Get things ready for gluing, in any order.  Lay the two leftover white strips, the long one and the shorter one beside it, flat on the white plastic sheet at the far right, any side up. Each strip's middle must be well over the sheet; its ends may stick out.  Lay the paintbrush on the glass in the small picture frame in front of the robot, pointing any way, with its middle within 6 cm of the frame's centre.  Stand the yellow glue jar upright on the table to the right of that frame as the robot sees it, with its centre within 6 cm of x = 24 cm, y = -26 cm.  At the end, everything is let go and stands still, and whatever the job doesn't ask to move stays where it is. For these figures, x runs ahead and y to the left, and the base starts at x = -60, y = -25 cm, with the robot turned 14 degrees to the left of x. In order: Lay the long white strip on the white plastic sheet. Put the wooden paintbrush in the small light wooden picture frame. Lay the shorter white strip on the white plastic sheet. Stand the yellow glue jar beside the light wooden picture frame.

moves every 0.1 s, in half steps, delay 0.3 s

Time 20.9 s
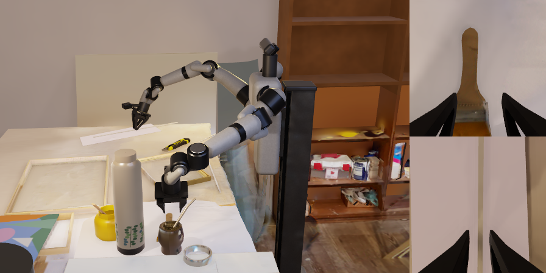C520 R409697827463590478449500586020e505619814 L471685593499596529600499506046e540621629

L496496502
hold
hold
hold
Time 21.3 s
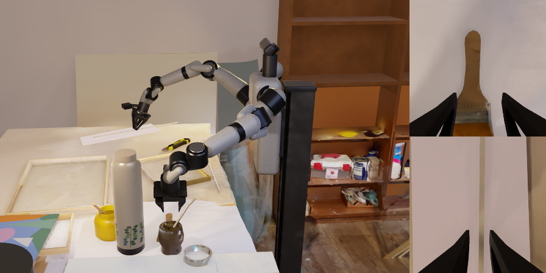C520 R409697827463590478449500586020e505619814 L469685594499596529600500506046e539621629

hold
R504480504 L494518502500502500500
R508460508 L488538506500506500500
R526454528506500500500 L492548510
R544460548510500500500 L498550512e466512516
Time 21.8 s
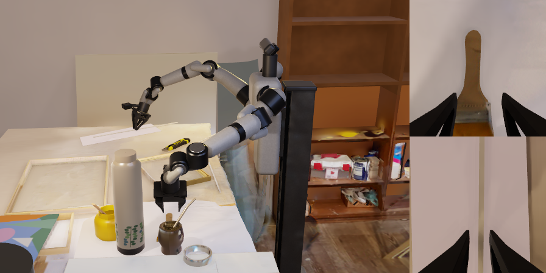C520 R409697826464591478449501586020e506617815 L469685594497596530600501506046e538621630

R550472552510502500500 L494536512e470506514
R552476552510502502500 L492520508
R554476548510500500500 L492510506e482506508
R554472552508500500500 L496510504
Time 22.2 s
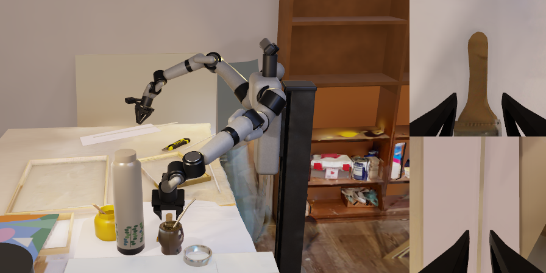C520 R416690832464592482448497585020e511608820 L468695595500596529600499504046e533624632

R532478536506500502500 L500506502
R536482528506500502500 L500500502502502500461
R554486528506498500500 L498498502502502500461e488500506
R564482536506500502500 L502500500500500498477e488496506
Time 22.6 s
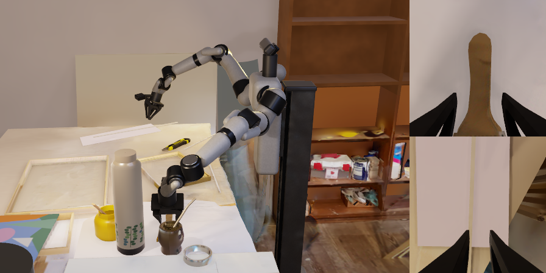C520 R426686841465593487447492585020e520601827 L467697596499596529600500504046e531624633

R536484524 L502498500498500498486
R536484512502498502500e546494526 L502498500500500498486
R554488514 L502498500500498500486
R568490515500498500500
